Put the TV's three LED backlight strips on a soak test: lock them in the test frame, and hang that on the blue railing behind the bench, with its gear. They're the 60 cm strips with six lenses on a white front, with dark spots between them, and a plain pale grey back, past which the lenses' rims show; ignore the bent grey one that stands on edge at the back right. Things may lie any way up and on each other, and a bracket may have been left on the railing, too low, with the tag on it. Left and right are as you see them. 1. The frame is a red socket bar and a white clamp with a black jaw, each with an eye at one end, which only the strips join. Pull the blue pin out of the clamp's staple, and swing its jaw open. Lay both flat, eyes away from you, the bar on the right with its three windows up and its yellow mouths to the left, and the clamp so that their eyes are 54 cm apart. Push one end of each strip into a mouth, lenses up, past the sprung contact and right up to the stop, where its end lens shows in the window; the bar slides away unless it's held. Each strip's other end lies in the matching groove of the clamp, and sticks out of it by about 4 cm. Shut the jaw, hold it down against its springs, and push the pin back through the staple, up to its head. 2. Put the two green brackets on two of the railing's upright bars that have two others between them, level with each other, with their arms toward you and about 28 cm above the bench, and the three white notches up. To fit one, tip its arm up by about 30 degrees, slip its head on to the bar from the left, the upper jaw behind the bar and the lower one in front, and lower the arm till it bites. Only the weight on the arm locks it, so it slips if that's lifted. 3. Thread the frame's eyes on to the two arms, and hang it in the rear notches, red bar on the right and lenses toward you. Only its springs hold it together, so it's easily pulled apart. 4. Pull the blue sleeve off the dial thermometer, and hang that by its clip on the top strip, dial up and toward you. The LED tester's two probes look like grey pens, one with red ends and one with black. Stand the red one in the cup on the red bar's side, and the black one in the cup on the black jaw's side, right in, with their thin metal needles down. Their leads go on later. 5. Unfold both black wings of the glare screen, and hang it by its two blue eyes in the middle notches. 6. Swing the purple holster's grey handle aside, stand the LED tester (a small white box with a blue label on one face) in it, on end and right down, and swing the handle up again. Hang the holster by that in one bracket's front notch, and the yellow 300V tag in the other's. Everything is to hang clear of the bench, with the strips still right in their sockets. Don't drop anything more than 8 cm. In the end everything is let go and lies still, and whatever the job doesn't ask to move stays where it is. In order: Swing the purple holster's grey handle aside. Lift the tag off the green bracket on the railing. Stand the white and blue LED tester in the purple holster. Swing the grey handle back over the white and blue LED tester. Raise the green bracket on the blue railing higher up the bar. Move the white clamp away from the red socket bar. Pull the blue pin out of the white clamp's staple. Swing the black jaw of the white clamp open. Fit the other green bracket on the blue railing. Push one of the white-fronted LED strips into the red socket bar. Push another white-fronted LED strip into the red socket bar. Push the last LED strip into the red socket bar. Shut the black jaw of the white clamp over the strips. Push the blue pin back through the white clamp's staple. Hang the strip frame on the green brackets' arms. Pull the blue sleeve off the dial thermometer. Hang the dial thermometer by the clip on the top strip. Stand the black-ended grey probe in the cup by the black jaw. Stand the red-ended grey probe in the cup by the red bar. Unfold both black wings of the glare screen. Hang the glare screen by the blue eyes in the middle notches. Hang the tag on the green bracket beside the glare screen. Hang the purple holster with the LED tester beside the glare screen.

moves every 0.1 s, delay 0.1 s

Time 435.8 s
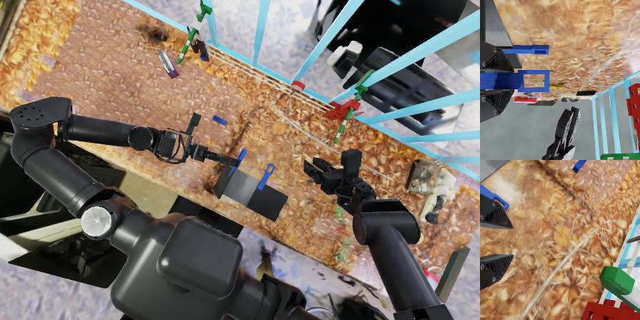C591 R558715240470587540595525518033e568594159 L494720239592527471524404487022e363656261

R486506492496504499500
R489505494496504499500
R488505493496504499500
R488506493496504498500
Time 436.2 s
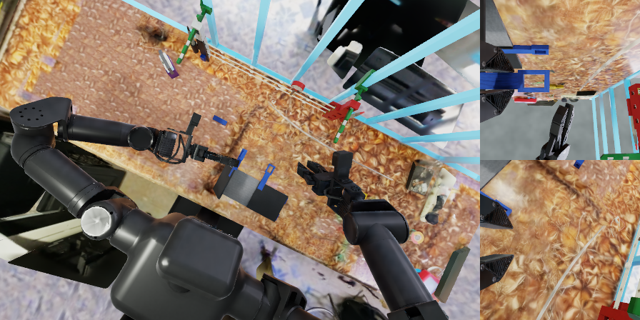C591 R554717238474589537596524510033e567593160 L494720239592527471524404487022e363656261

R486507491496504498500
R486507492496504499500
R485507492496504499500
R488506494497504499500
